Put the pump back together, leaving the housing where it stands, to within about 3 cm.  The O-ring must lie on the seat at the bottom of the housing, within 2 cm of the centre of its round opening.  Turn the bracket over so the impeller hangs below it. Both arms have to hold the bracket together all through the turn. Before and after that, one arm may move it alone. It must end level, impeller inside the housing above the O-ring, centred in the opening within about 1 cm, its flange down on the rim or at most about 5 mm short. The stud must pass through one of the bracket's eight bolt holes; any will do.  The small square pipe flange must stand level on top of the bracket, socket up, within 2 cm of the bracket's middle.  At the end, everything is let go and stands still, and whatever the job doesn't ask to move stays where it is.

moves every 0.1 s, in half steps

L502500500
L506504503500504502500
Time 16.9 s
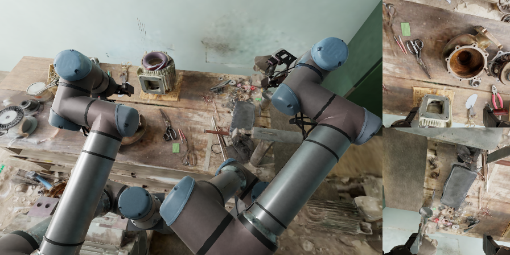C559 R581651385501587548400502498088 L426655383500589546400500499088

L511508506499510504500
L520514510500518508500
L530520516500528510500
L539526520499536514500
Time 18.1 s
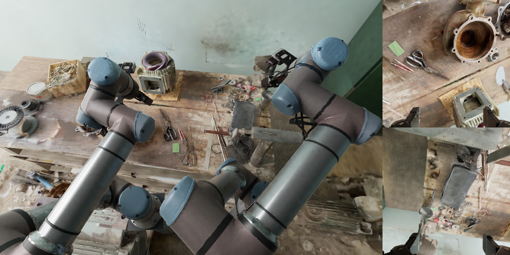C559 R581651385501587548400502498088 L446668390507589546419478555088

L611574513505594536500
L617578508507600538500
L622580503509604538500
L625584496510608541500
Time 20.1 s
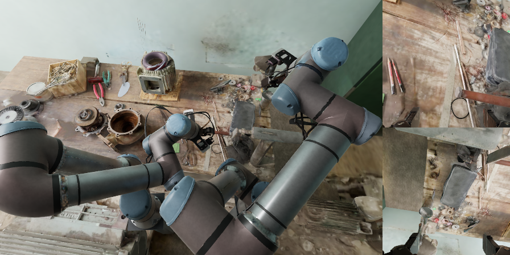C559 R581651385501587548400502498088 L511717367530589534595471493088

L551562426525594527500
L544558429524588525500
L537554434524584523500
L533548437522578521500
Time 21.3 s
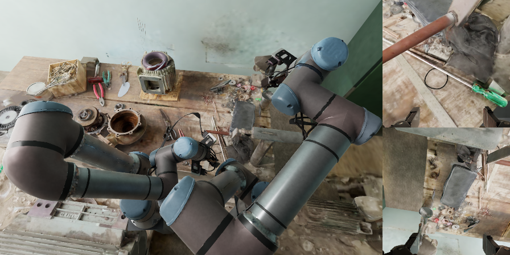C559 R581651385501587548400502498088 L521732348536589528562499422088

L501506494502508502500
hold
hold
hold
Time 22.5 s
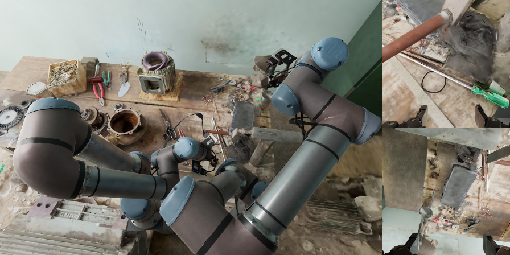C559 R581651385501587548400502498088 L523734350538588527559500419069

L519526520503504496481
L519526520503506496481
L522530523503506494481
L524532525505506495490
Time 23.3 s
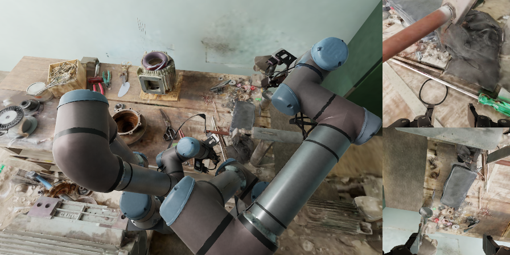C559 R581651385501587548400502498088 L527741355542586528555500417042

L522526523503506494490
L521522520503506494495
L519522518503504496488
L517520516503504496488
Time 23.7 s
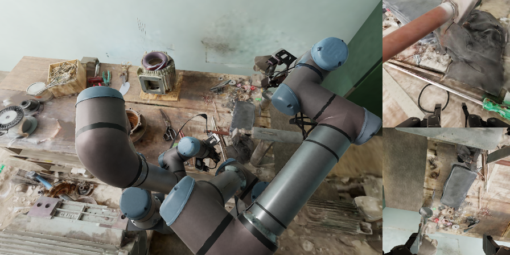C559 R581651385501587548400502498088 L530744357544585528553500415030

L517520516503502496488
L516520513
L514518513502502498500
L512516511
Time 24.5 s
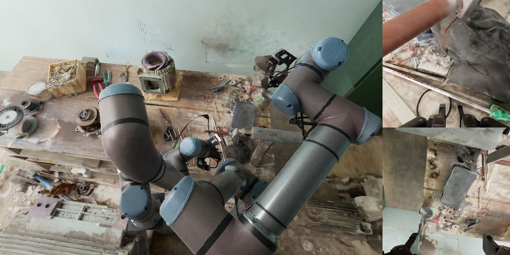C559 R581651385501587548400502498088 L533748360546584528552501414018

L507510505
L507510503
L506508503
L506508503
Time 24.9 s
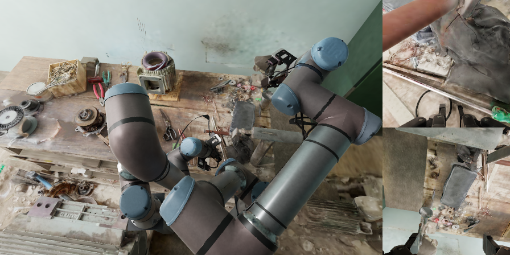C559 R581651385501587548400502498088 L533749361546584528552501414018

L506508503
L506508503
L506506503
L506506503
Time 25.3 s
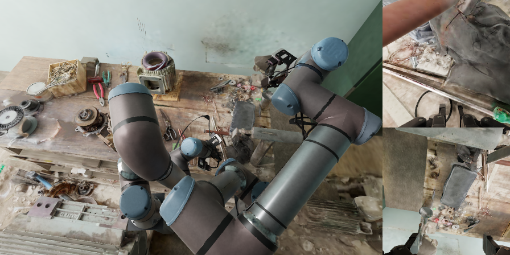C559 R581651385501587548400502498088 L534751361546584528552501414018

L506506503
L506506501
L506506501
L506506501
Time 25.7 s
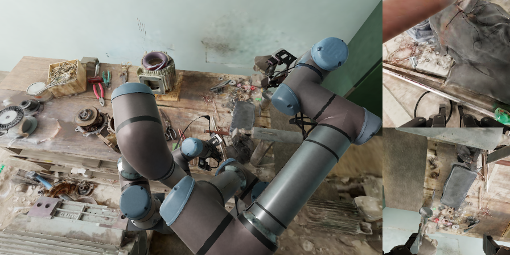C559 R581651385501587548400502498088 L534751361546584528552501414018

L506506501
L504506503
L504504501
hold
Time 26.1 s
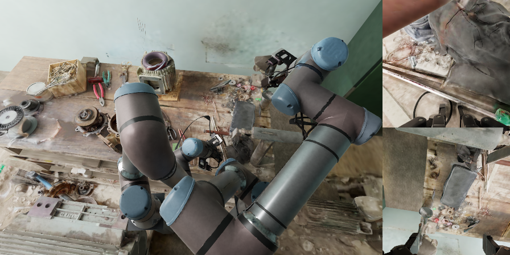C559 R581651385501587548400502498088 L535752361546584528552501414018

hold
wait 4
L500500498498502500500
hold
L500502498
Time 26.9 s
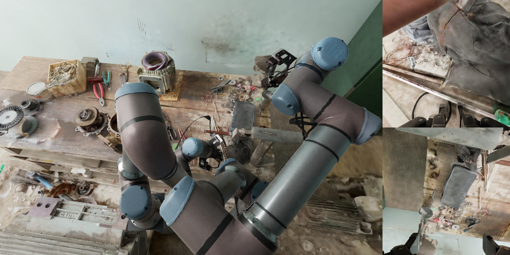C559 R581651385501587548400502498088 L535752361547584528551500414018

hold
hold
hold
hold
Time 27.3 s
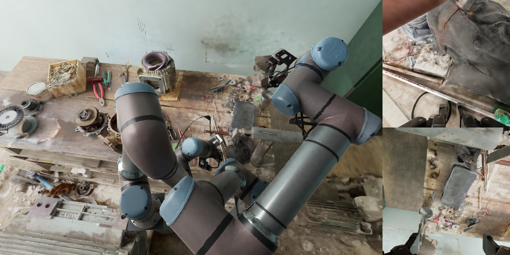C559 R581651385501587548400502498088 L535752361547584527551500414018

hold
L502500500
L502500500
hold
L502502500
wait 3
L500502500500500500483
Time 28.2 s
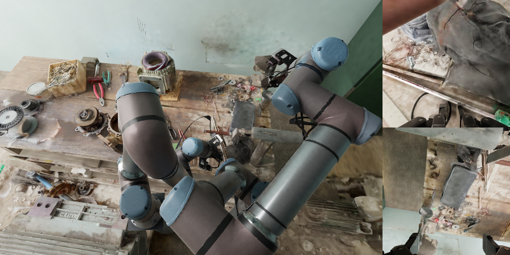C559 R581651385501587548400502498088 L535753361547584528551500414018

L500502500500500500483
L498502500500500500483
hold
hold
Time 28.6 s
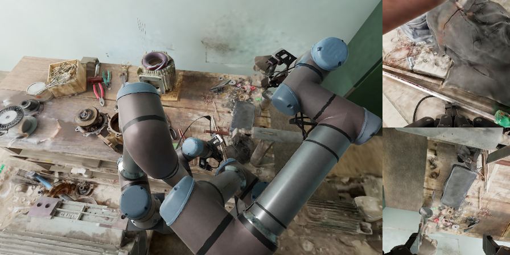C559 R581651385501587548400502498088 L535753361547584528551500414002

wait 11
L500500500
hold
L500498500
L500496500
L502494500
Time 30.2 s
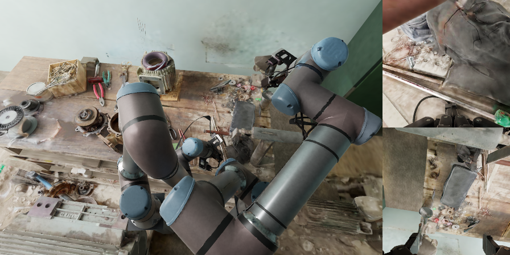C559 R581651385501587548400502498088 L535753361547584528551500414002

L502492500
L504492501
L504492501
L504494501
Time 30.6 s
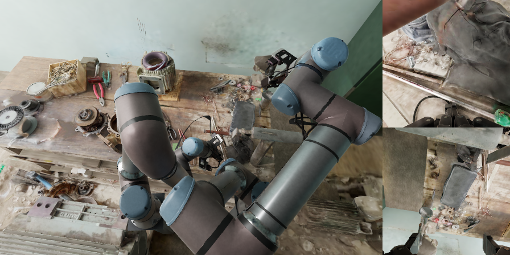C559 R581651385501587548400502498088 L535752361546584527551500414002

L504496501
L504496501
L504496501
L504496501
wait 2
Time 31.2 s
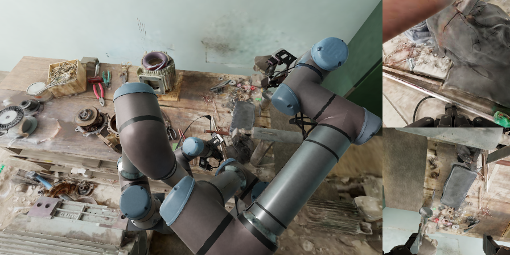C559 R581651385501587548400502498088 L536752361547584528551500414002

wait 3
L498498500
L498494500
L489494496
L477492492
L456470483500500502499
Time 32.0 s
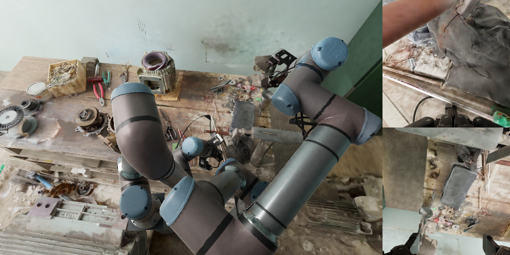C559 R581651385501587548400502498088 L535751361547584528551500414002

L440448474497500506499
L425422469496498509499
L413402467494498511499
L400384468491494515499
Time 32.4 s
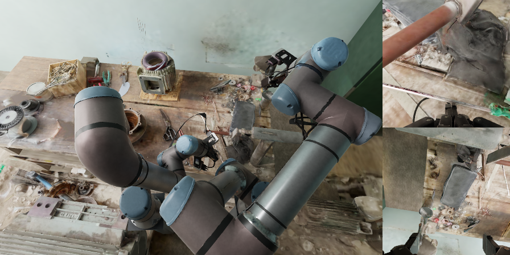C559 R581651385501587548400502498088 L527742358544586527551500414002

L392370471489488516499
L383362471488486518499
L410390481491488513499
L406388482491486515499
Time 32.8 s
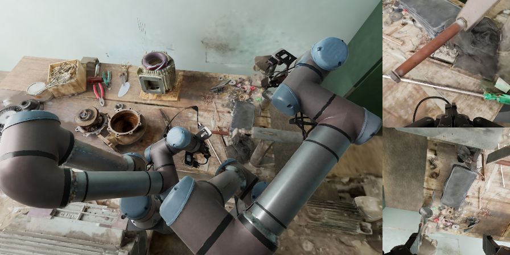C559 R581651385501587548400502498088 L515727355537590525555500417002

L431420489494490509499
L452444493495492507499
L473468495497496504499
L486484497
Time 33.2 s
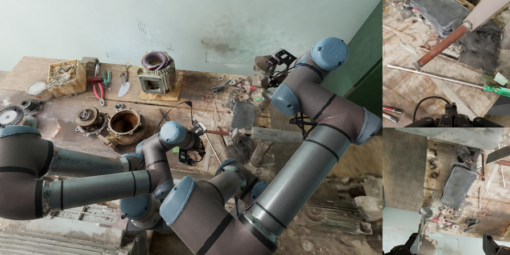C559 R581651385501587548400502498088 L508719353533591524558500419002

L494492499
L496496499
hold
hold
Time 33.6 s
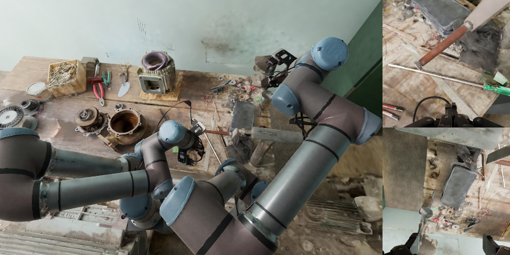C559 R581651385501587548400502498088 L507718353533591524558500419002

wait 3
L499500504500498500499
L493500515498494502499
L480498531497490504499
L466494550493484503499
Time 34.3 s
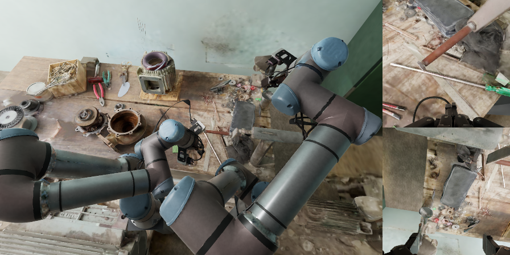C559 R581651385501587548400502498088 L506718355532592524560500420002

L448492569491478504499
L430490590489470506499
L410488607485464505499
L389488619483458503499
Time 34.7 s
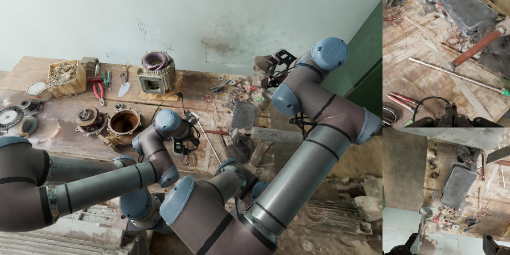C559 R581651385501587548400502498088 L499717365528593523569497428002

L369488629481454502499
L347488635480450500499
L327490637480448496499
L307490636481446494499
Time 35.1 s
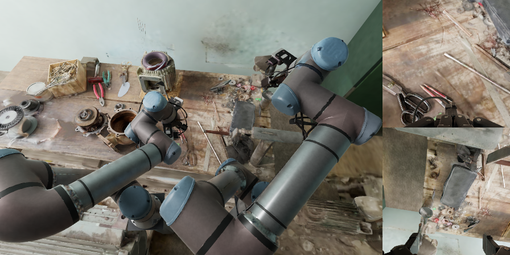C559 R581651385501587548400502498088 L482715381523595521582492443002

L289492630482446490499
L273494619482444488499
L264498605484446487499
L259500588487446485499
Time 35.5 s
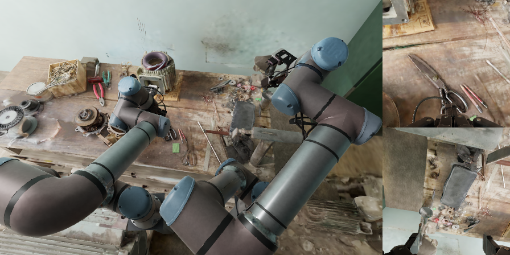C559 R581651385501587548400502498088 L456714396523596519592485465002

L260502570489450484499
L270504551491454484499
L288504534493458484499
L313504521494464487499
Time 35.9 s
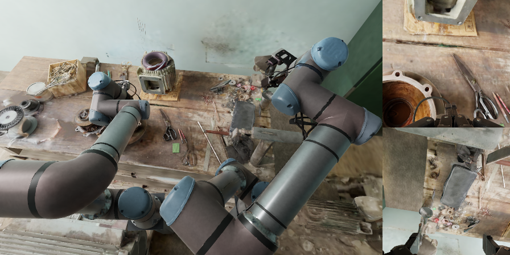C559 R581651385501587548400502498088 L428714404525595520596478484002

L347504511496470489499
L387504505498478491499
L428502502499486494499
L459502500501492496499
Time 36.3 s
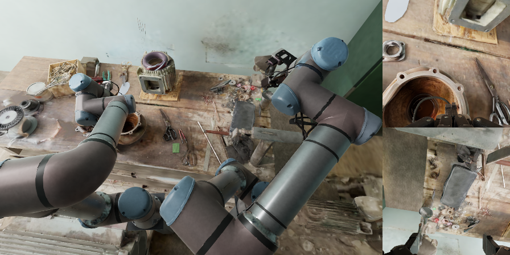C559 R581651385501587548400502498088 L413715405527594522596474494002

L480502500
L490502500
L496500499
hold
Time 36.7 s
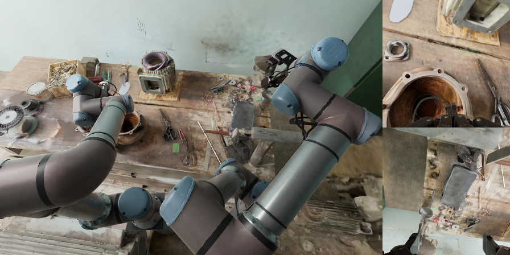C559 R581651385501587548400502498088 L411715405527594522596473496002

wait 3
L500514500
L500526500
L500536500
L500544498
L500548498
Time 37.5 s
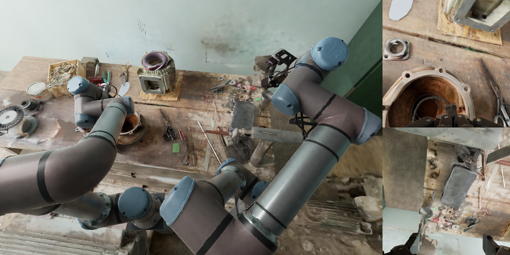C559 R581651385501587548400502498088 L411718405527594522596473496002

L500548498
L500550498
L500550498
L500550498
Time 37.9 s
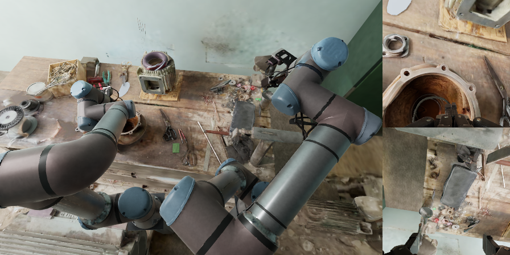C559 R581651385501587548400502498088 L411724405527594522596473496002

L500550500
L500546500
L500544500498502500499
L500538498
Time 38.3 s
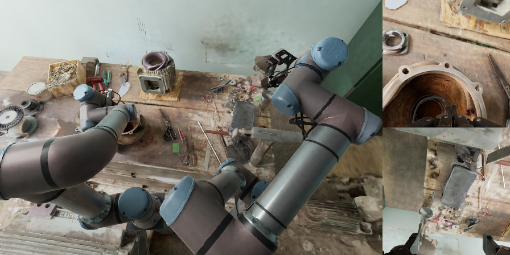C559 R581651385501587548400502498088 L411729405527594522596473495002

L500536498
L500532498
L500530498
L500528498
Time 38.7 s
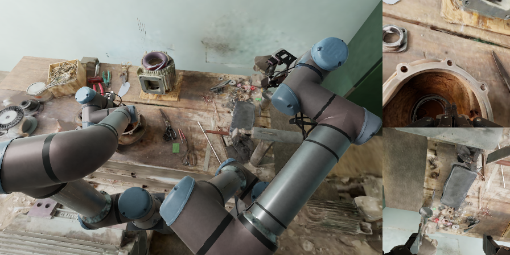C559 R581651385501587548400502498088 L411733405528594522596473495002

L500526500
L500522500
L500520500
L500518498
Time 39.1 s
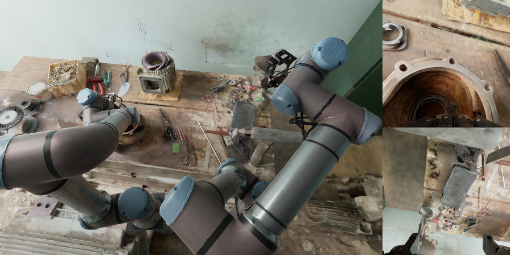C559 R581651385501587548400502498088 L411736405528594522596473495002

L500518498
L500516498
L500514498
L500514500
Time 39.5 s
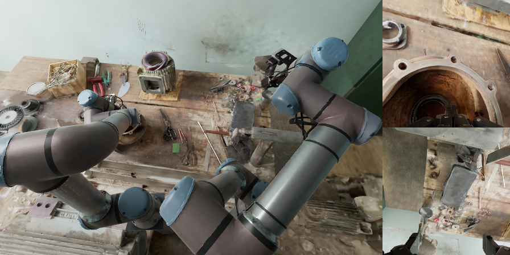C559 R581651385501587548400502498088 L411738405528594522596473495002

L500512500
L500512500
L500510498
L500510498
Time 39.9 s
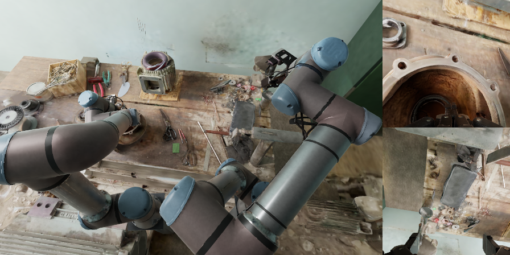C559 R581651385501587548400502498088 L411739405528594522596473495002

L500510498
L500510498
L500510498
L500510500
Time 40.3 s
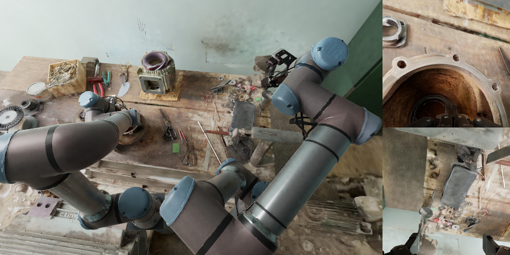C559 R581651385501587548400502498088 L411740405528594522596473495002

L500510500
L500510500
L500508498500500500514
L500506498500500500513
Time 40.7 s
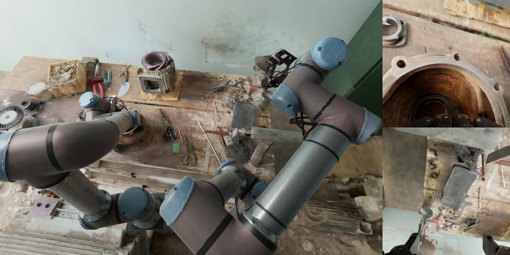C559 R581651385501587548400502498088 L411741405528594522596473495002

L500504498500500500513
L500504498500500500513
hold
hold
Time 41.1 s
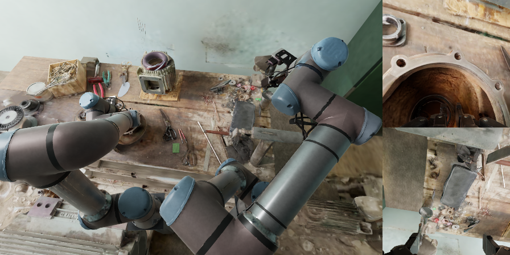C559 R581651385501587548400502498088 L411741404528594522596473495015

hold
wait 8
L496452497
L491406494
L487366493500500500514
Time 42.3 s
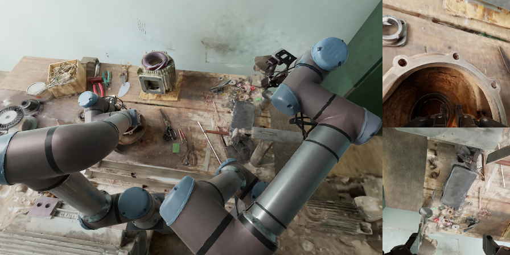C559 R581651385501587548400502498088 L411737404528594521596473495015

L485342493500500500514
L485336491500500500536
L486336489500500500535
L489374492500500500523
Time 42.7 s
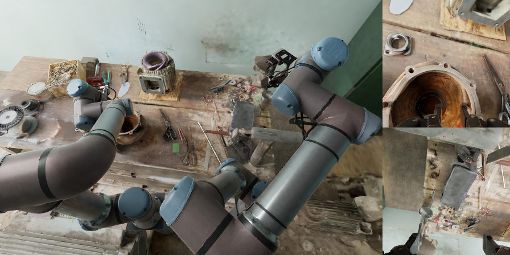C559 R581651385501587548400502498088 L409719403528594521596473495036

L493414493502500500521
L497450495502500500508
L498474498
L498486500
